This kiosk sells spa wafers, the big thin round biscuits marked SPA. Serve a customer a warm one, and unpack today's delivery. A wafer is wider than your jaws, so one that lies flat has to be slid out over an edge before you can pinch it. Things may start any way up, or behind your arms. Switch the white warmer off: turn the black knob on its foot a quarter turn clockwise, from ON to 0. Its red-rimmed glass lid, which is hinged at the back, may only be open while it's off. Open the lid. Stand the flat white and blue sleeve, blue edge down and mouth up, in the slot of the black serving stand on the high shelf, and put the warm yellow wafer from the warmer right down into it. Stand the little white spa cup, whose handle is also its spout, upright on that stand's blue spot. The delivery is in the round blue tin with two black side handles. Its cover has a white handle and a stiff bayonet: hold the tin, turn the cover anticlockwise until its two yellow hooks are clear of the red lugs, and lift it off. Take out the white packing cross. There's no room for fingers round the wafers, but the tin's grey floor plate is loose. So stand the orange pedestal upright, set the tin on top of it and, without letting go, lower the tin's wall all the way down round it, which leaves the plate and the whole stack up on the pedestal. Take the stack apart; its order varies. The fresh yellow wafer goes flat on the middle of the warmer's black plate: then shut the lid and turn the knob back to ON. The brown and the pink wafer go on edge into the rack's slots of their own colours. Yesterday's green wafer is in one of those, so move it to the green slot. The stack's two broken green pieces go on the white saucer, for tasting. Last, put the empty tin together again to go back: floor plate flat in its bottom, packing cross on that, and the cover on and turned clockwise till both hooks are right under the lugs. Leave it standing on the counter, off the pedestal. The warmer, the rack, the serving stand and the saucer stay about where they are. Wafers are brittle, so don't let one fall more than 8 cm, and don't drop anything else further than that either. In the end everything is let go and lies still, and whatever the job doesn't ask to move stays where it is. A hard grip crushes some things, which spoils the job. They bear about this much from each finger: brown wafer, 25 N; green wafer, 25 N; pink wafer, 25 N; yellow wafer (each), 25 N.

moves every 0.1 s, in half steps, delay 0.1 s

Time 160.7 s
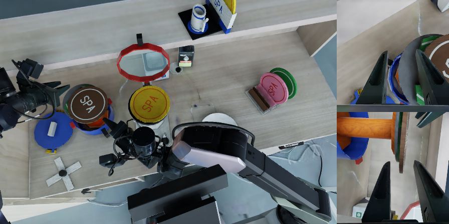C569 R448660308422517560487401511026 L414654337539558571591488460032

R473508544
R470514545
R480510523
R493504508
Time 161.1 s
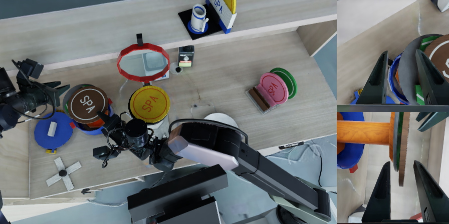C569 R442661314422515560489401511026 L414654337539558571591488460032

R499482504500500500484
R498460506500500500484
R500460506500500500487
R501464509501502504495
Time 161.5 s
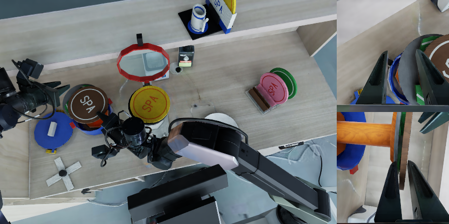C569 R442660315422518559486402511009 L414654337539558571591488460032

R502482507
R503496505
R520470496
R542442489496502501500
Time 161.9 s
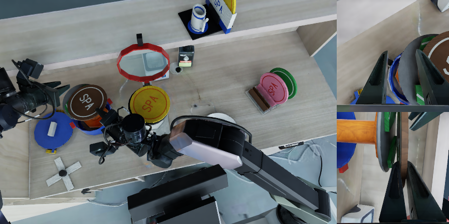C569 R442656316422516560488401511006 L414654337539558571591488460032

R556444491492506504507
R559450499491508508500
R563470502489508507500
R565478503488508504500
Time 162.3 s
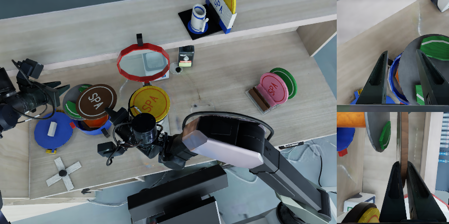C569 R452650314424520562489402518006 L414654337539558571591488460032

R566476505490508505500
R566472505489508507500
R567474508489508507500
R567474508489508507500
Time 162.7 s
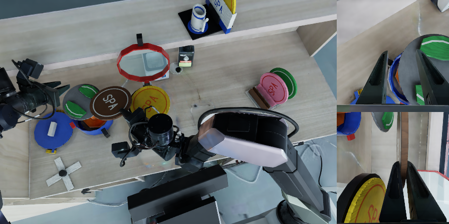C569 R463648312426524563492404527006 L414654337539558571591488460032

R565474507489510507500
R565476507490510505500
R566476505490508505500
R568476506487510506500
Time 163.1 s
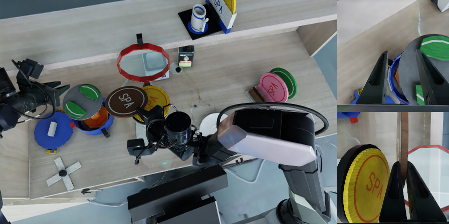C569 R475646313429528564495407535006 L414654337539558571591488460032

R567478508487510506500
R567478508487510506500
R567482508487512506500
R567484508487512506500
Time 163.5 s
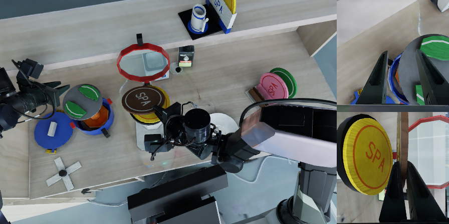C569 R488645313432533566500411545006 L414654337539558571591488460032

R567488508485514506500
R566488510484516505500
R566488510483516507500
R568488512482516509500
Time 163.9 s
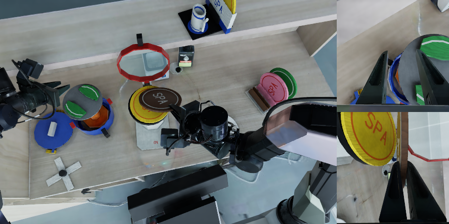C569 R500644314437539567507417555006 L414654337539558571591488460032

R568492512481516506500
R566492512481518506500
R565492513480520508500
R565496513480520510500
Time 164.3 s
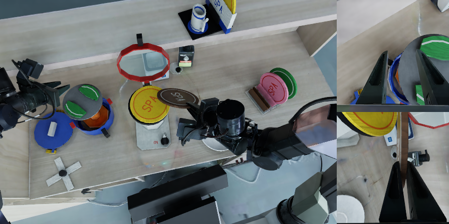C569 R512645316444548568517427566006 L414654337539558571591488460032

R564500515478522509500
R564502515478522508500
R563500515478522508500
R562500517476524509500
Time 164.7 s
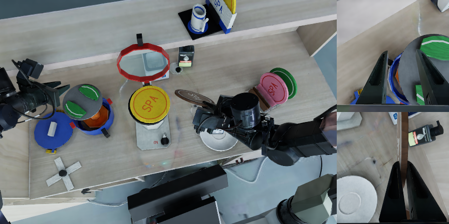C569 R524648317452558566530440574006 L414654337539558571591488460032

R561500520476524509500
R561500520478524508500
R561500520480524508500
R561502520480524508500
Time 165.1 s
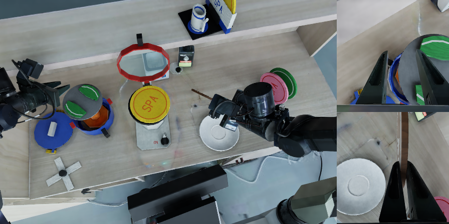C569 R535650320459568561544456578006 L414654337539558571591488460032

R563502521482524509500
R563504521484522509500
R561504520485522508500
R563504521487522508500
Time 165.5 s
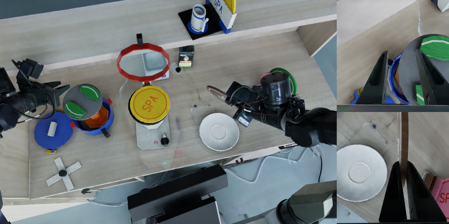C569 R547652322463574556557471577006 L414654337539558571591488460032

R560504522489520509500
R563504521489520509500
R563506521489520507500
R563508521491520508500
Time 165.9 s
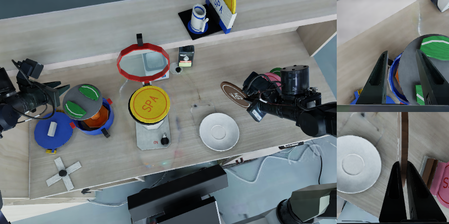C569 R558654326465578553568482571006 L414654337539558571591488460032

R563510521493518508500
R563512521494518506500
R563512521494518506500
R563510521495518509500
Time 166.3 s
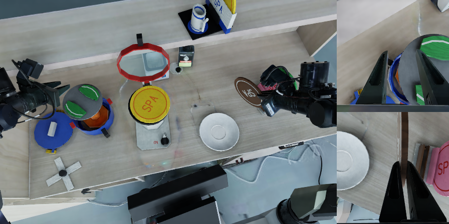C569 R569656329467578553577490563006 L414654337539558571591488460032

R563510521496518507500
R559512520496516507500
R538508513496510505500
R534508511497508503500
